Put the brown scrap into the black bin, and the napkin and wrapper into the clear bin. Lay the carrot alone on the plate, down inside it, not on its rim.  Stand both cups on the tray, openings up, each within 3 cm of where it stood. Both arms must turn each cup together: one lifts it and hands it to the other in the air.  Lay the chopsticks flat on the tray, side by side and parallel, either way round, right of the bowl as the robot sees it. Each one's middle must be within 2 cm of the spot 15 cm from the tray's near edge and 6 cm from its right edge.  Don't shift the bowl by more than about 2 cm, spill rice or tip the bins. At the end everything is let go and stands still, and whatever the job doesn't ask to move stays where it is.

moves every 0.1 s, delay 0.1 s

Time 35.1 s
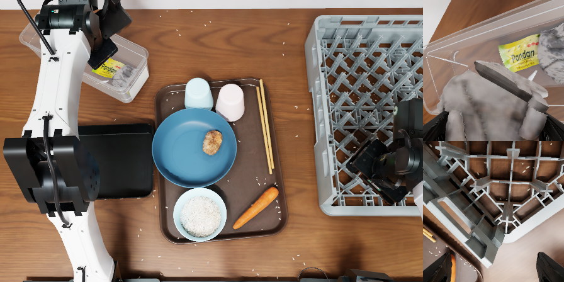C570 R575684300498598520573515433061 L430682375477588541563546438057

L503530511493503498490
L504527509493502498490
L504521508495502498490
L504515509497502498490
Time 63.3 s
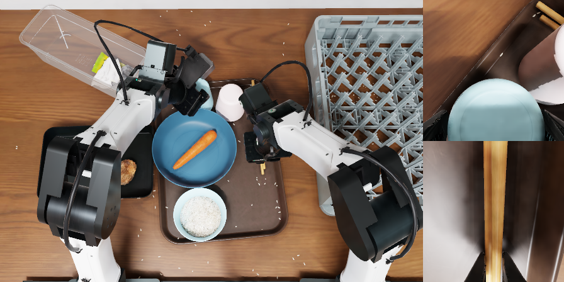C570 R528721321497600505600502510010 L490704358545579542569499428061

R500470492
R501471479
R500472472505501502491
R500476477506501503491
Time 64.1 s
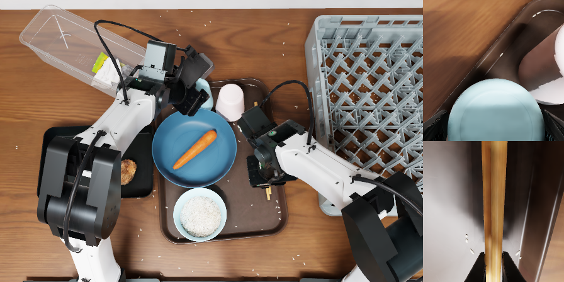C570 R530717302501600499599499511010 L490704358545579542569499428061

R493485477506502503491
R493486476505502503491
R492489484506502504491
R492494489506503504491
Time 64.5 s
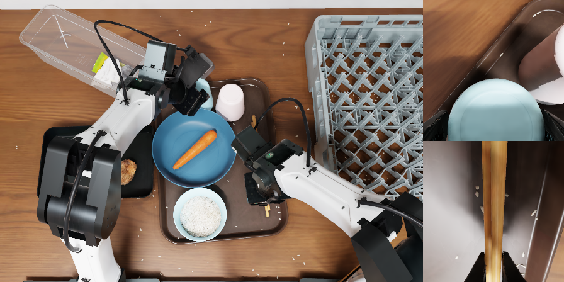C570 R528717294501600500599499511010 L490704358545579542569499428061

R492496490505502503491
R494495492505502503491
R495495498505502503491
R497495502505502503491
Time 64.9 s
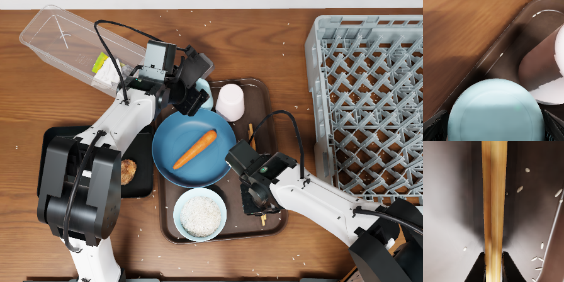C570 R527720289502600500599499511010 L490704358545579542569499428061

R497496504505502503491
R498498503505501503491
R499500502504501502491
R500500501503501501491
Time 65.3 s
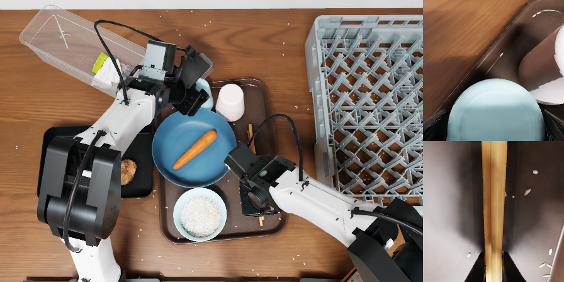C570 R526721290500600502600500510010 L490704358545579542569499428061

R500498502503501501491
R500498502503501501491
R500498501503501501491
R500498501503500501491
R500498501
R500498501
R500498501
R500498502
R501498501
R500498501
R500498501
R500498501
R500498501
R500498501503500501540
R501498501503500501540
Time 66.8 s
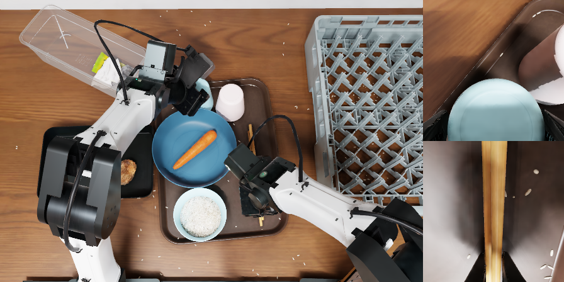C570 R526721291500600503600500509035 L490704358545579542569499428061

R500498501502500501527
R501498498
R500498498
R500498498
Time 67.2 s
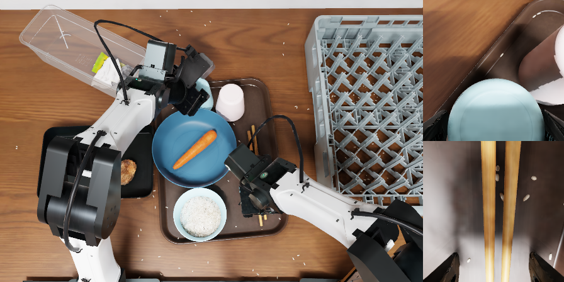C570 R526721291500600504600500509049 L490704358545579542569499428061

R500498498
R499496499501502504500 L499489508
R498493500501503507500 L498477516
R498490501501505509500 L497464518
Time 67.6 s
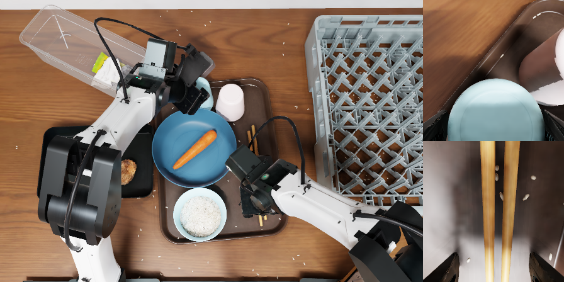C570 R526721290498600505600502509050 L491702360545579541569498428061

R497485503501506511500 L495458515
R496483505502506511500 L493462511
R495474510504507515500 L496467505499498494490
R495467512504509517500 L498471500496496489490
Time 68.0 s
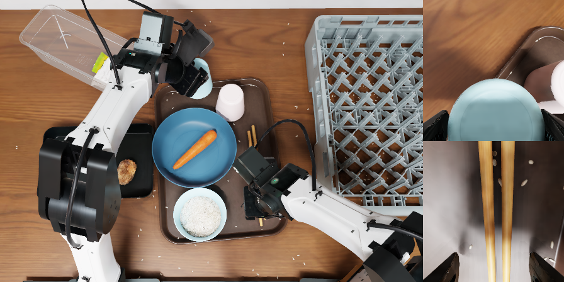C570 R526719289489599505599510505050 L490689365545579543570499428061

R496464521504510520500 L501477496491492484490
R496465526504510520500 L503477495489490480490
R496468531504510521500 L506477495488488477490
R493466535505509522500 L506477494487487476490
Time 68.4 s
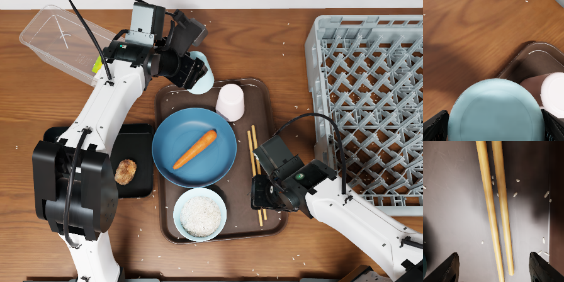C570 R527711296471595510595530491050 L490685364553575540575480437061

R493464538506508522500 L507476493487487475490
R492462540507508523500 L508475492487487474490
R491460543508508523500 L508476488486487474490
R492460542507508523500 L507477484484487475490
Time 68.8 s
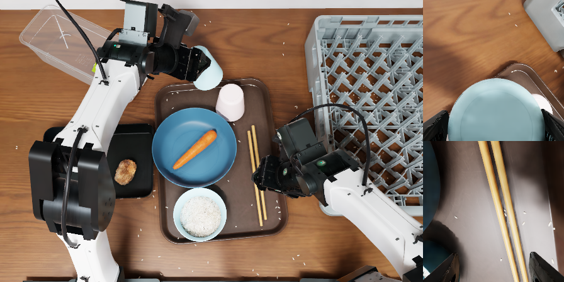C570 R527706305457589517587546483050 L492682366562567540576460450061

R492460542507508523500 L507475483485487475490
R494462541506508523500 L507473483485487475490
R495465540504508522500 L507475482484487475490
R496465540504508522500 L507477482484487475490
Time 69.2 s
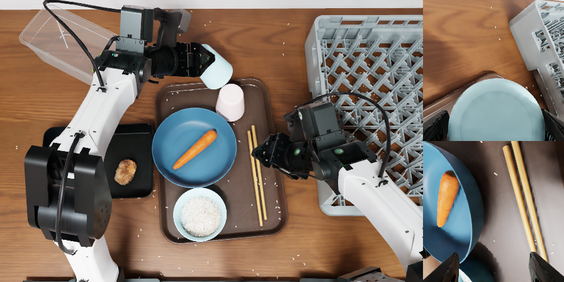C570 R526698316442577527574564478050 L495677364570557543571438466061

R496464540504509522500 L507479482483487475490
R497464539504509522500 L507480481483487475490
R498464539503509522500 L508481480482488475490
R499465539503509522500 L508481479482488475490
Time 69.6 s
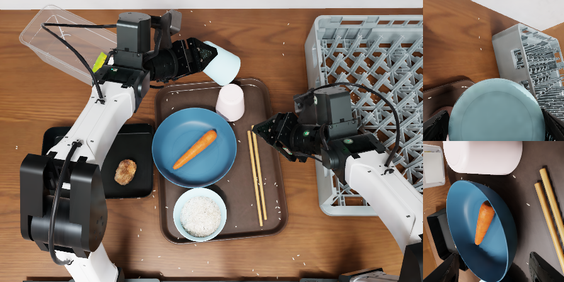C570 R525691327431562537557578474050 L496674364575545548558421483061

R500465539502509522500 L509483479482488475490
R501465538502509522500 L510485478481489475490
R502465537501509522500 L510488478481489476490
R503466536500509522500 L508491480481489477490
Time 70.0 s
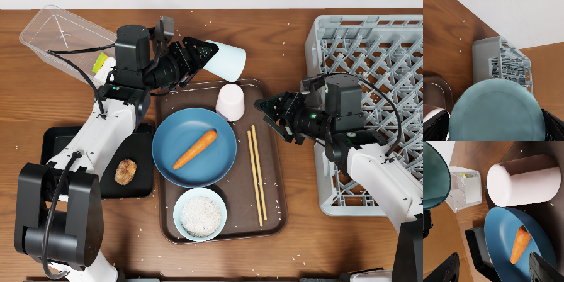C570 R524684339424544547536590474050 L498670361578532553538408500061

R503474526499507516500 L505493484485492483490
R504477524498506514500 L502496488486492485490
R505476524500506513500 L501497490488491486490
R506476526501506513500 L501497490489491487490
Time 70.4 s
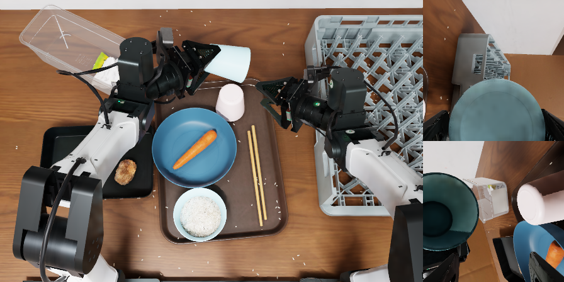C570 R524679345421533553520594472050 L500670359579525556522403513061

R506479521501505510500 L501497490491493490490
R506481518501504509500 L499496491493494491490
R506480518502504508500 L499495492495494492490
R507482518502504507500 L499496492495495492490
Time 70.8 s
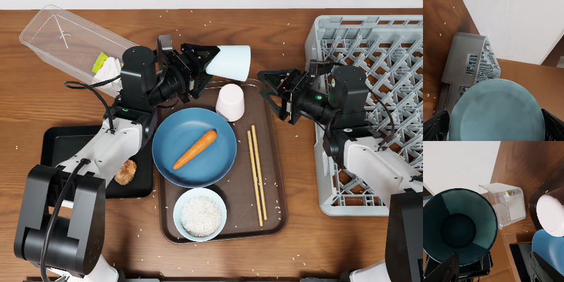C570 R524676350421524556509595471050 L500671359578521559511403521061

R507484517501504506500 L500497492495495493490
R507483517502504506500 L500498492494495493490
R508481518503504506500 L500499492494496493490
R508482518503504505500 L500499492495496494490
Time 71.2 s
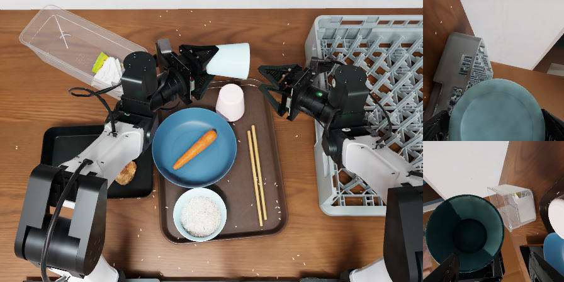C570 R524675351421521558503596471050 L500671359577519561504403525061

R508485516503503504500 L499499492496497496490
R508485514503503502500 L500500492497498498490
R508485513504503501500 L500499492
R508485513504502500500 L500498492
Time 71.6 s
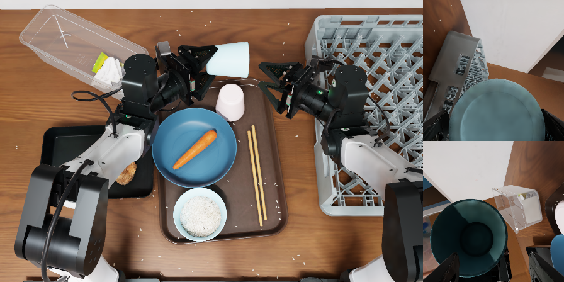C570 R524675352421519559500595469050 L500671359576519562501404528061

R508486512504502500500 L500498492
R508485512505502500500 L500496494
R506489509504502500500 L500493496
R503494505 L500495498
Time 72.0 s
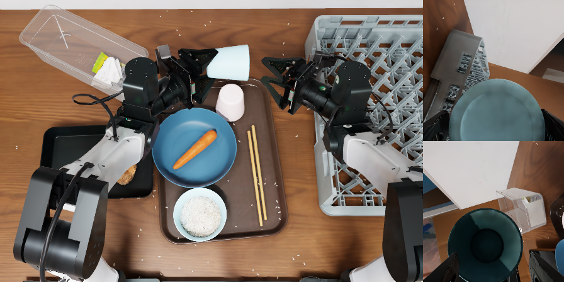C570 R525672355422517560500596472050 L500671357576519563500404528061

R501497503 L500498499
R501499502
R501500502
hold
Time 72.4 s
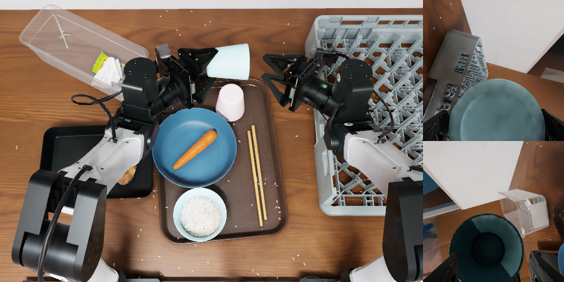C570 R526671355422517561499596473050 L500670357576518563500404528061

hold
hold
hold
R500499500500500500540
R500499500500500500540
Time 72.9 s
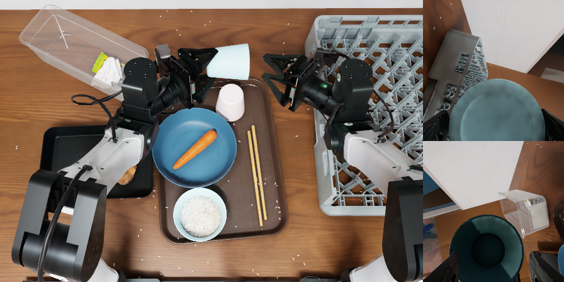C570 R526671355422517561499596473071 L500670357576518563500404528061

R500500500500500500527
R500500499500500500509
hold
hold
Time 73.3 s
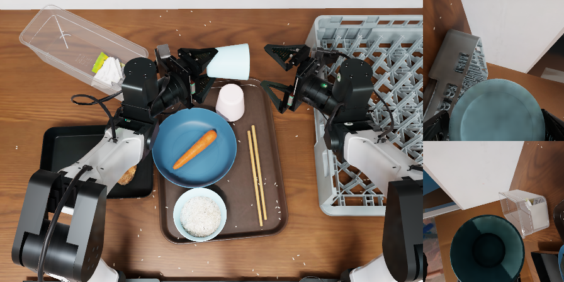C570 R526671355422516561499596473097 L500670357576518563500404528061

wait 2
R495500501
R491500503
R485500506
R480501508
R474501507
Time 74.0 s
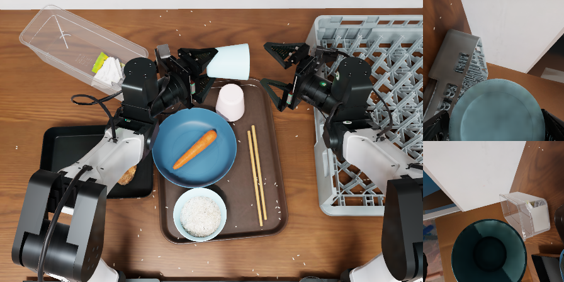C570 R524671357423516561500597474097 L500670357576518563500404528061

R475501507
R479500507
R487500505
R488501504
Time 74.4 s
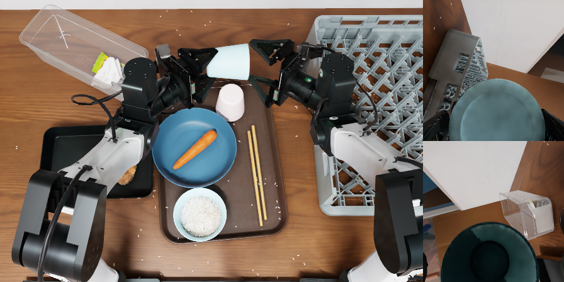C570 R518671359423516561500597474097 L500670357576518563500404528061

R488501504
R486501503
R486501503
R486501503
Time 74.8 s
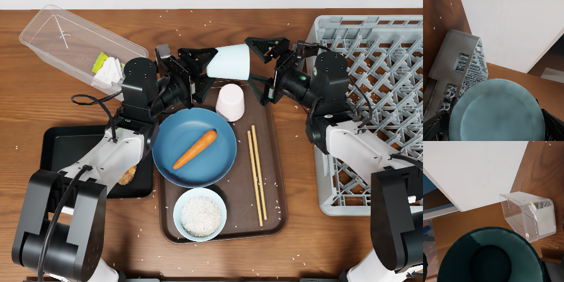C570 R515671360423517562500597474097 L500670357576518563500404528061

R485501503
R488501502
R491501501
R494501500
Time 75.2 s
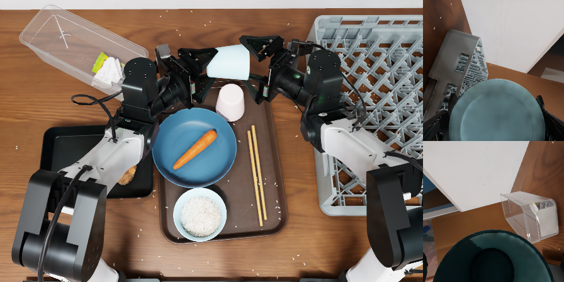C570 R513671361423516562500597474097 L500670357576518563500404528061

R494502500
R494502500
R494501499
R497500499
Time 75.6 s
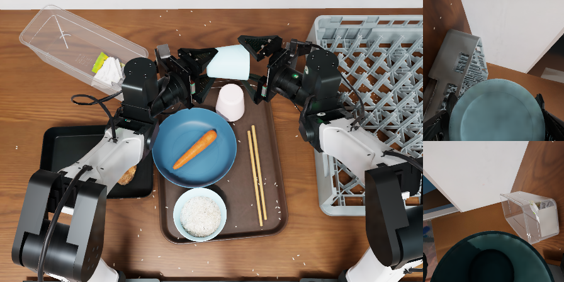C570 R512671361423517561500596473097 L500670357576518563500404528061

hold
hold
hold
R500500500500500500460
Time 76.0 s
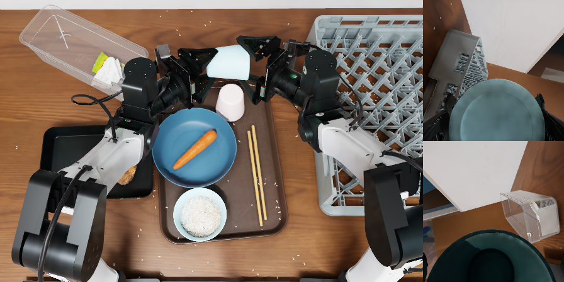C570 R512671361423517561499596473097 L500670357576518563500404528061

R500500500500500500460
R500500500500500500460
R500500500500500500460
R500500500500500500460
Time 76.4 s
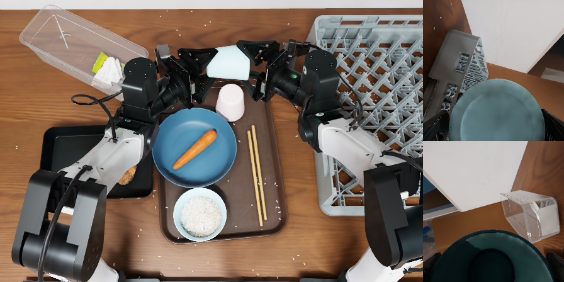C570 R512671361423517561499596473074 L500670357576519563500404528061

R500500500500500500460
hold
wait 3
L500500500500500500537
L500500500500500500537
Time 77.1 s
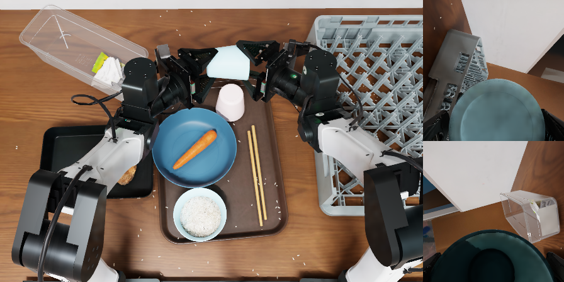C570 R512671361423517561499596473074 L500670357576519563500404528068

L500500500500500500528
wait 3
L495500498
L491500496
L485501494
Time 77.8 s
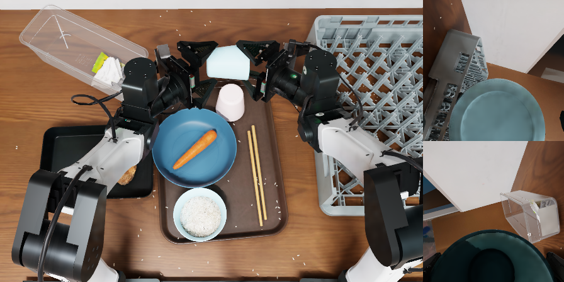C570 R512671361423517561499596473074 L500671356576519563500404529096

L482500493
R498501500502497497490 L478499492
R496502500505495494490 L478499490
R493503499509491490490 L478500489
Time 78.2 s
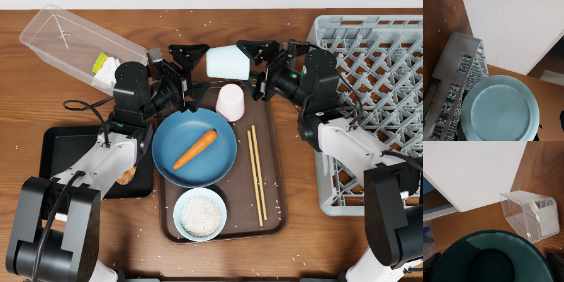C570 R512672361423518561501596473074 L494670355574519564499404529096

R491504498512489488490 L478500488
R488504497515486486490 L478501487
R487505496516484484490 L479501486
R486505495518482483490 L480501485
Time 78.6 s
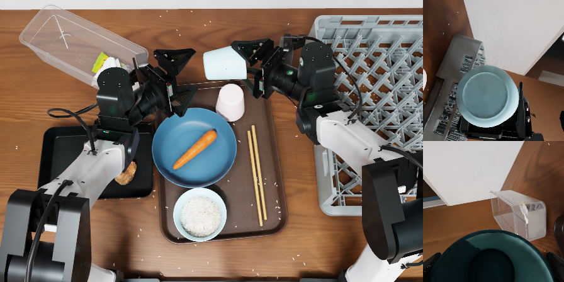C570 R509675362420525554518597483074 L487670351574518565499404529096

R485503494519481483490 L481501485
R485502494520481483490 L482501485
R485502494521480483490 L482502485
R485502495521480483490 L483502486
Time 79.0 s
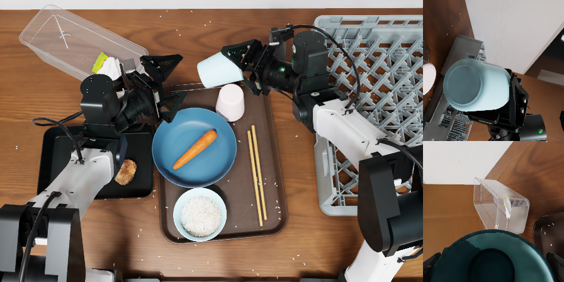C570 R506676362417532546535594498074 L482670348574518565498404529096

R485503496521480483490 L484502486
R485503496521480484490 L485502487
R486503496522480484490 L486502487
R486503496521480484490 L487503488
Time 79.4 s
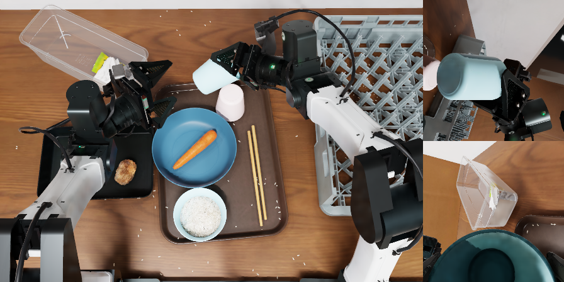C570 R502679361417541537550585518074 L477670345574518564498404529096

R487503497521481484490 L487503488
R487503499522481484490 L488503488
R488505500521482484490 L489502489
R489506501521482484490 L490502489
